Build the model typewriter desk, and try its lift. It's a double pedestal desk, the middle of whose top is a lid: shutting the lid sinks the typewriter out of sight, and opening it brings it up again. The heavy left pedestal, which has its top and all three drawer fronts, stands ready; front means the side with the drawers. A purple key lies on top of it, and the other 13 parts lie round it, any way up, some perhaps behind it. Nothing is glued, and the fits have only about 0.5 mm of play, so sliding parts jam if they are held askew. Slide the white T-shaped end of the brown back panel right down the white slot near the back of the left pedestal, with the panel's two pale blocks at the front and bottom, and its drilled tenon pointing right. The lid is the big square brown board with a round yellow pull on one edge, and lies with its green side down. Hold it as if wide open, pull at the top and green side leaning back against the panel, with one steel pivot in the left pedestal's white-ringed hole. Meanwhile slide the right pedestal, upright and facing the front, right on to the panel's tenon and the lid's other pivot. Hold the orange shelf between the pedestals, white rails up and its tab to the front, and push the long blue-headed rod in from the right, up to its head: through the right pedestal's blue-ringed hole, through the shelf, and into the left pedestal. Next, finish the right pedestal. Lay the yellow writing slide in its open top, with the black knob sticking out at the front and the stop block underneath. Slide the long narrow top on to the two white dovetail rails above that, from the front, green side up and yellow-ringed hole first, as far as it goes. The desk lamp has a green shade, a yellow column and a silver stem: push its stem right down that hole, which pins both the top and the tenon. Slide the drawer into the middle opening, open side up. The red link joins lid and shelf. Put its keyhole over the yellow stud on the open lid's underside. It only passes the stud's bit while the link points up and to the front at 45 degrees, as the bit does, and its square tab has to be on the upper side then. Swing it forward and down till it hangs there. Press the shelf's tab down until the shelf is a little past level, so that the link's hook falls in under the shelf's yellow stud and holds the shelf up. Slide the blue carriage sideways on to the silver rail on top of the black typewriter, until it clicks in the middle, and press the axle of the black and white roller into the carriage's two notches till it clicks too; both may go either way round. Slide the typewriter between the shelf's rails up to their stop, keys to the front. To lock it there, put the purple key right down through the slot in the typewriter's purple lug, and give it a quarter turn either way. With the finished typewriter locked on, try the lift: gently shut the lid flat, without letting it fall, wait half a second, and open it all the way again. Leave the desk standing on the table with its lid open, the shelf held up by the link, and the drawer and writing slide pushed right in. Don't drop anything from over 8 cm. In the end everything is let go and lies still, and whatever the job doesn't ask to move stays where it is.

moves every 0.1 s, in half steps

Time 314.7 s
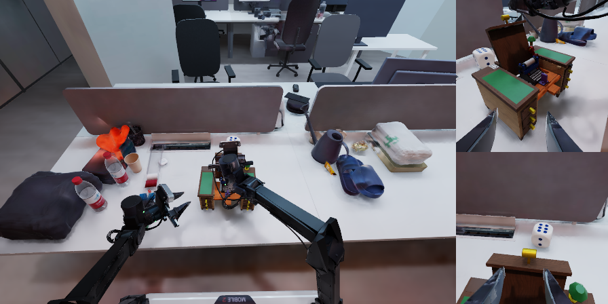C547 R506651388490532594599498511038 L466669348576519562563502422048

R502492512507514505500 L495494495505500495500
R504494512507514505500 L499494496
R504496512507516505500 L502492498
R503496508505512505500 L502492498
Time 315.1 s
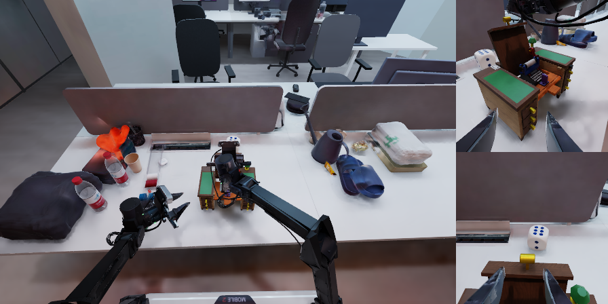C547 R506652390496530595600499504038 L466669347576517563563502423048

R502494502505508503500 L502494500
R504488501505504503500 L502494500
R504488501 L500496500
R502490502
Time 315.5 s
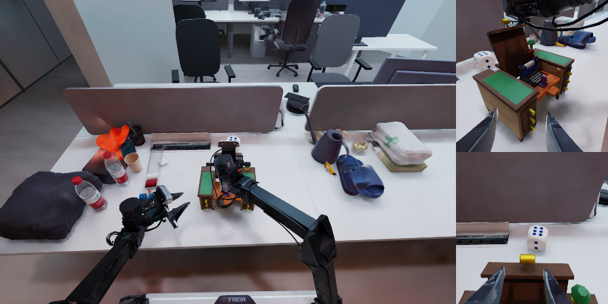C547 R506652390498529596600500503038 L466669347577516562563502422048

R504492501
R504492499
R502496500
hold
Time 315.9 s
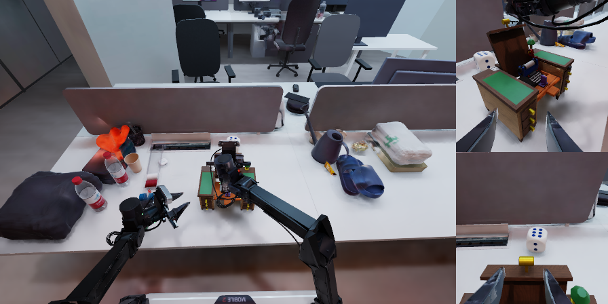C547 R506652390498528596600501502038 L466669347577516562563502422048

hold
hold
R500508512
R499518524
R499518522
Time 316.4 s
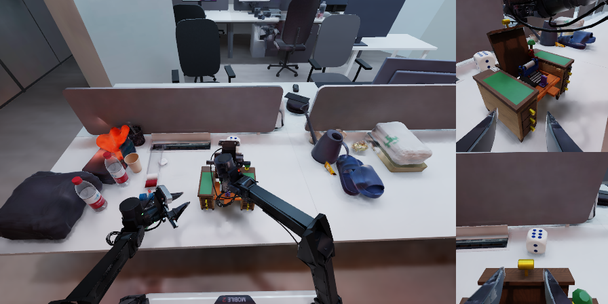C547 R506653392499528596600501501038 L466668347577516562563502422048

R499520520
R497514519
R497514523
R499514520
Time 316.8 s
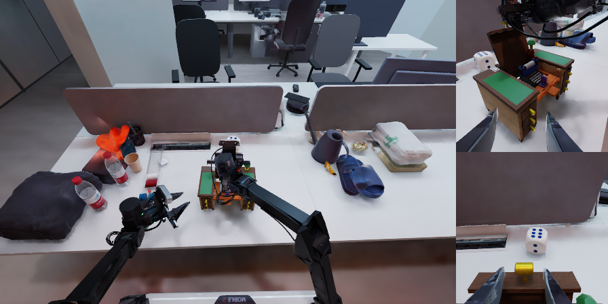C547 R506656396499528596600502500038 L466668347577516562563502422048

R498508512
R497508510
R498508512
R498512516
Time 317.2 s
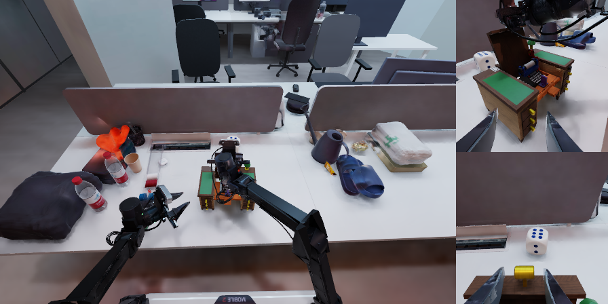C547 R506657397499528596600502501038 L466668347577516562563502422048

R498512516
R499508510
R499504506
R499502504
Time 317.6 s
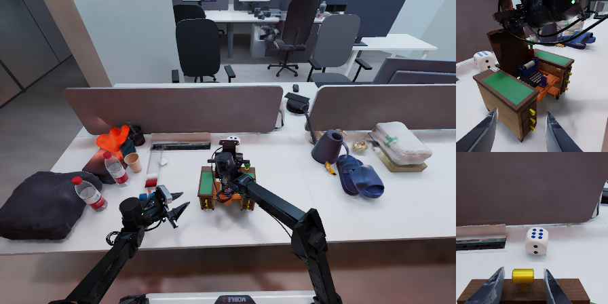C547 R506658399499528596600502501038 L466668347577516562563502422048

R498502502
R498502502
R498502502
R498502502
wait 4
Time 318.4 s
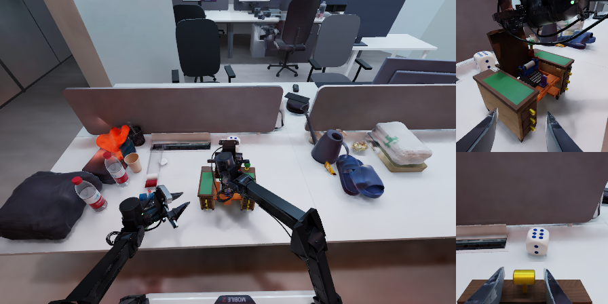C547 R506658399498528596600502501038 L466668347577516562563502422048

R500502500498500500474
R500502500498500500474
R502502500498500500485
R500502500500500498492
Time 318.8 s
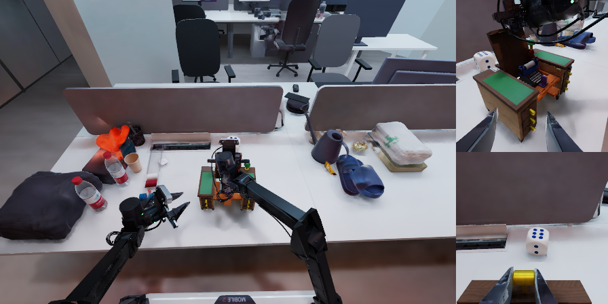C547 R506658399498528596600501501020 L466668347577516562563502422048

R500502500500500498492
R500502500500500500492
R502496484
R501492465
R501492445
R499494437
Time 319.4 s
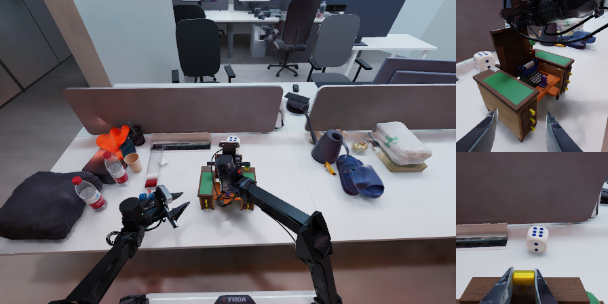C547 R506656393498527596600502501020 L466668347577516562563502422048

R499500436
R501504435
R501512433
R499516436
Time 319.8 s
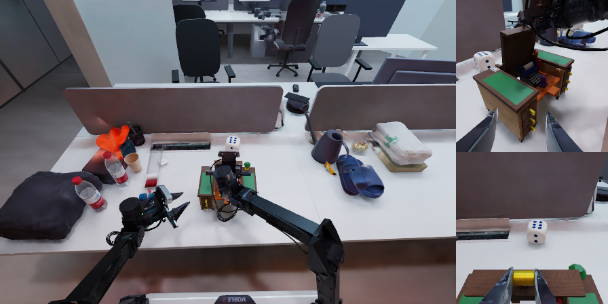C547 R506656382498527596600501501020 L466668347577516562563502422048

R499524437
R500528439
R500534443
R501538445498500498490
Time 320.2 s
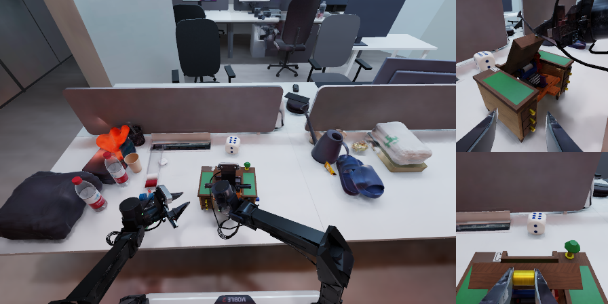C547 R506661370498527596600501501020 L466668347577516562563502422048

R499544450
R500548454
R501552460
R501554464
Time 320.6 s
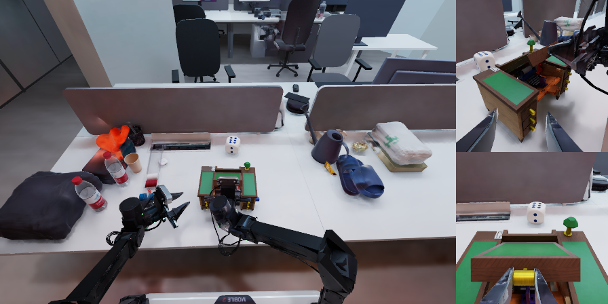C547 R506669361499528596600501501020 L466668347577516562563502422048

R502558469
R500560474
R500538486
R499534492
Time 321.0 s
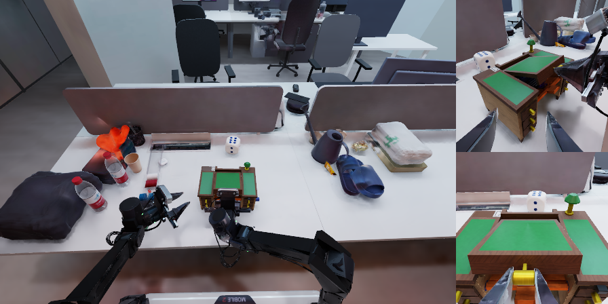C547 R506679356499528596600501501020 L466668347577516562563502422048

R499532494
R499532494
R499524496
R500518500
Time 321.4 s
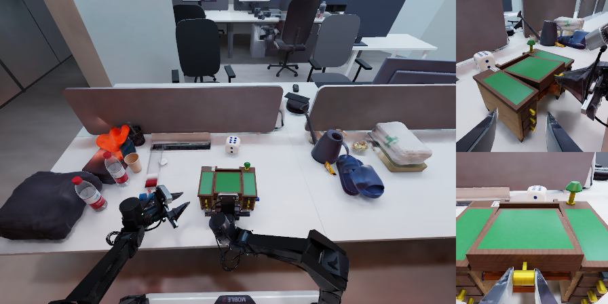C547 R506684355499529596600501501020 L466668347577516562563502422048

R500512500
R500510500
R500510500
R500512500
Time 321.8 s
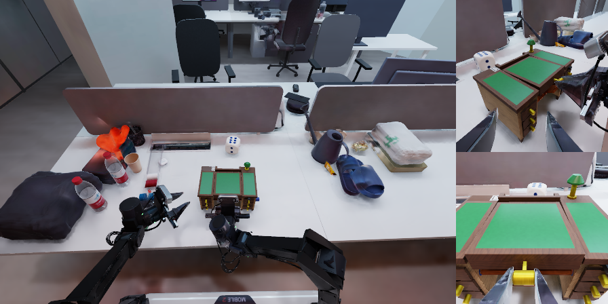C547 R506687354499529596600501501020 L466668347577516562563502422048

R500512500
R500512502
R500512502
R500508502
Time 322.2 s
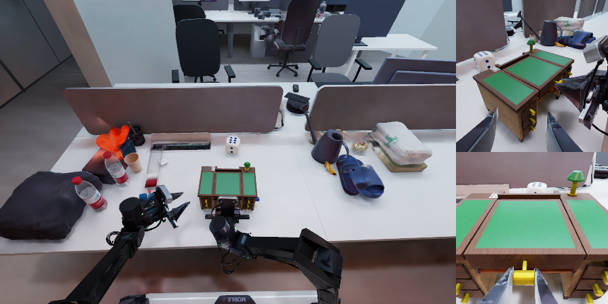C547 R506689354499528596600501501020 L466668347577516562563502422048

R500508500
R500508500
R500508500
R500508502
R500508502
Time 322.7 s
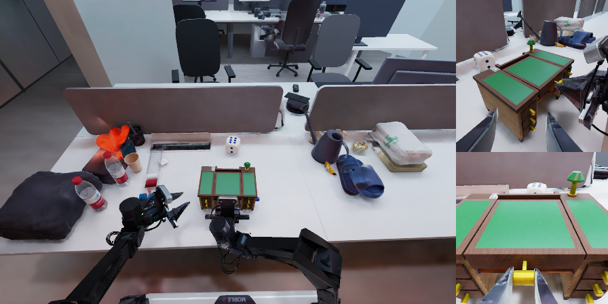C547 R505689354499527596600501501020 L466668347577516562563502422048

R500508500
R500506500
R500506500
R500506500
R500506500
R500506500
R500506500
R500506500
R500506500
R500506500
R500506500
R500506500
R500506500
R500506500
R500506500
R500506500
R500506500
R500486500
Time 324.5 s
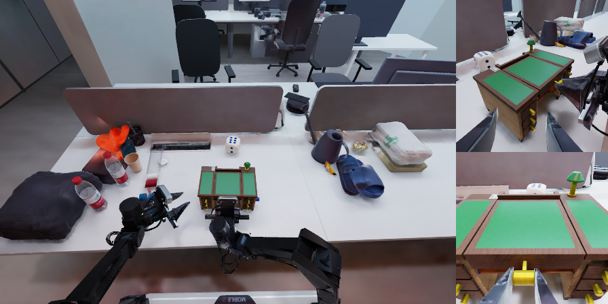C547 R505689354499527596600501501020 L466668347577516562563502422048

R500466502
R501446506
R502424512
R499412520
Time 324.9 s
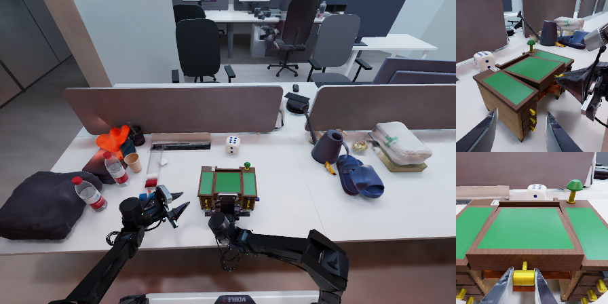C547 R506684355499530595600500501020 L466668347577516562563502422048

R500414526
R503420536
R503428540
R502436546
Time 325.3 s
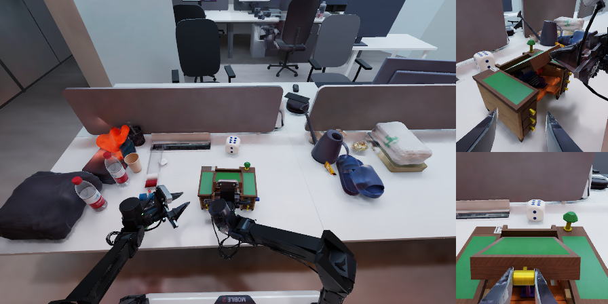C547 R505669361500528596600501500020 L466668347577516562563502422048

R503444548
R503452550
R501460552
R501466554
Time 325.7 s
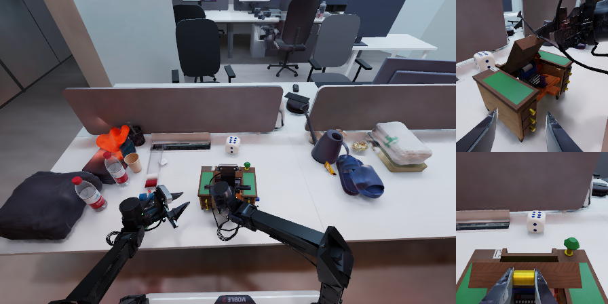C547 R506660371499527596600501501020 L466668347577516562563502422048

R502470556
R502478558
R500482561
R500490561
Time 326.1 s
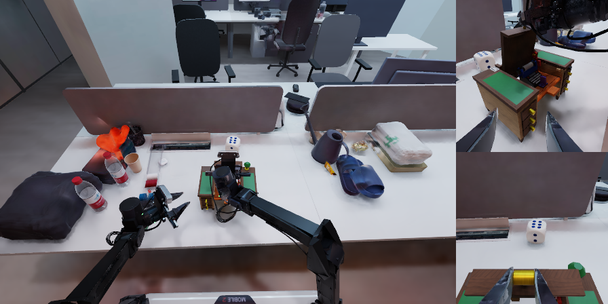C547 R506656383499527596600501501020 L466668347577516562563502422048

R499494555
R501498534
R502502528
R504504528
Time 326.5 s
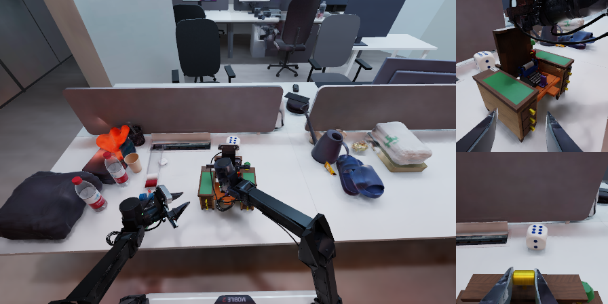C547 R506656391499528596600501501020 L466668347577516562563502422048

R502504528
R502502516
R504502512
R504502512
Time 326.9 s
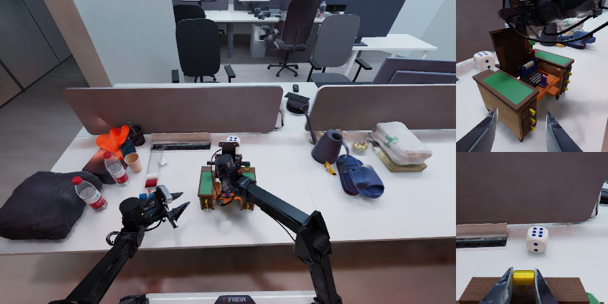C547 R506657395499528596600501501020 L466668347577516562563502422048

R502504514
R504504512
R504504512
R504504512
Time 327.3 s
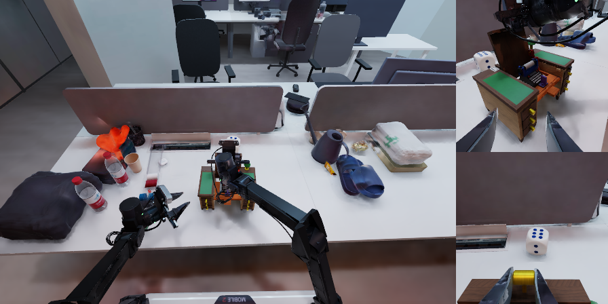C547 R506657398499528596600501501020 L466668347577516562563502422048

R503502506
hold
R504500497
R504500497
R504500497
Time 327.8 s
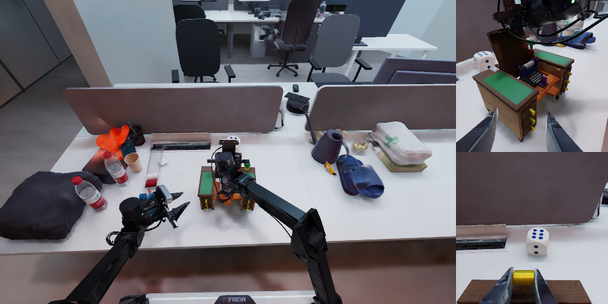C547 R506658399498528596600501501020 L466668347577516562563502422048

R504500497
hold
R502500498500502500525
R500500498500500500525
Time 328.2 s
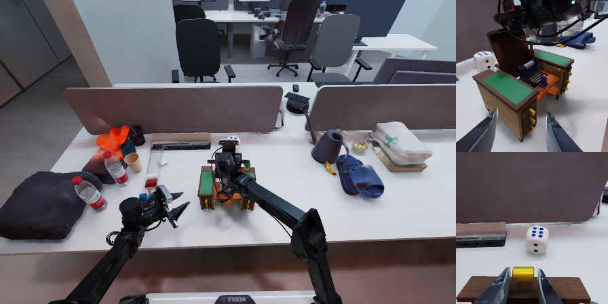C547 R506659399499529596600500501034 L466668347577516562563502422048

R500494500502500500518
R500488502
R500488500
R500488500
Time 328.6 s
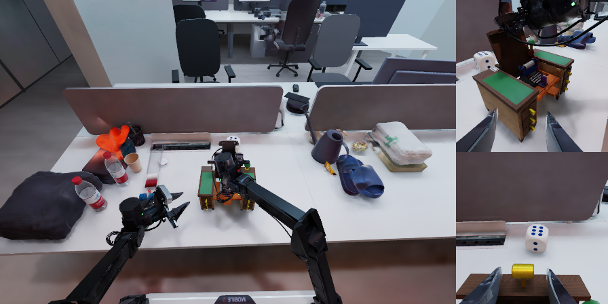C547 R506659398499530595600500501044 L466668347577516562563502422048

R500490502
R500486482
R499486464
R497482452
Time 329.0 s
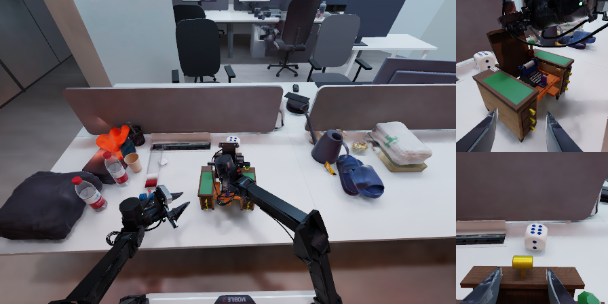C547 R506659396499529596600500501044 L466668347577516562563502422048

R496478458
R502484467
R502488473
R501490480
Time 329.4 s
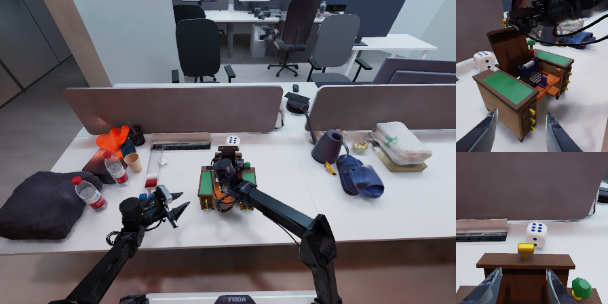C547 R506656389499529596600500502044 L466668347577516562563502422048

R500490482
R502492484
R500492482
R500490482
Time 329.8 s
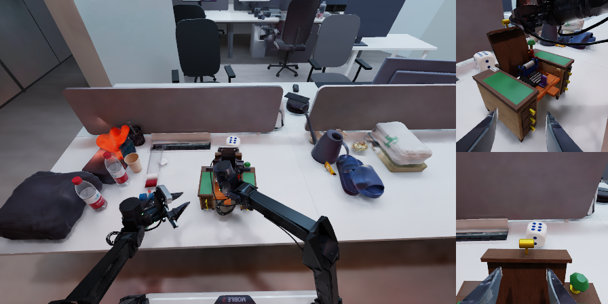C547 R506656386499528596600500501044 L466668347577516562563502422048

R500492484
R501494490
R501496494
R501498496
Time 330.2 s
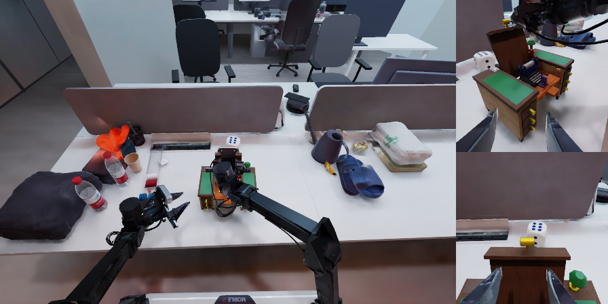C547 R506655385499528596600500501044 L466668347577516562563502422048

R501496496
R499496496
R500496498
hold
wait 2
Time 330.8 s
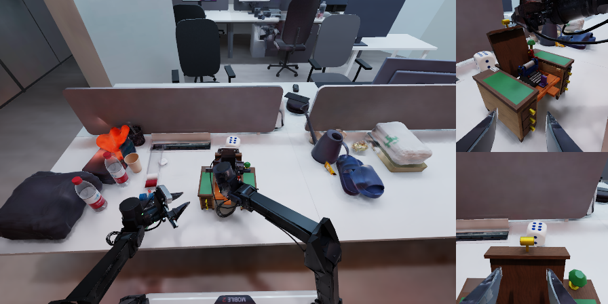C547 R506655384499528596600500501044 L466668347577516562563502422048

hold
hold
hold
hold
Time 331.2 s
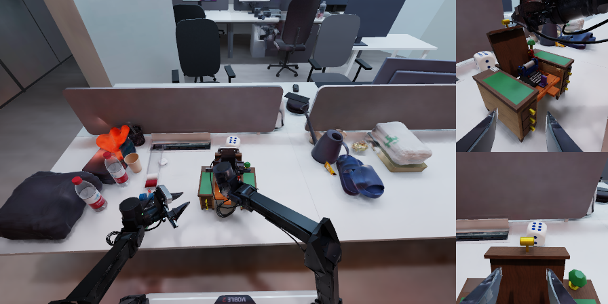C547 R506655384499528596600500501044 L466668347577516562563502422048

hold
hold
hold
hold
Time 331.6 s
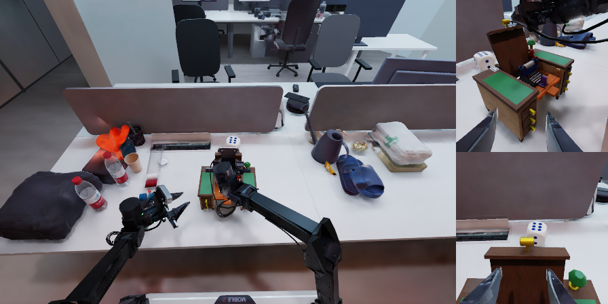C547 R506655384499528596600500501044 L466668347577516562563502422048

hold
hold
hold
hold
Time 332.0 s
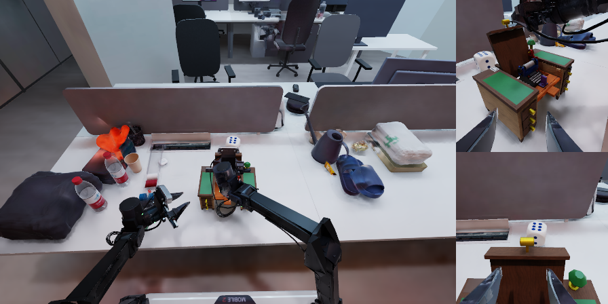C547 R506655384499528596600500501044 L466668347577516562563502422048

done
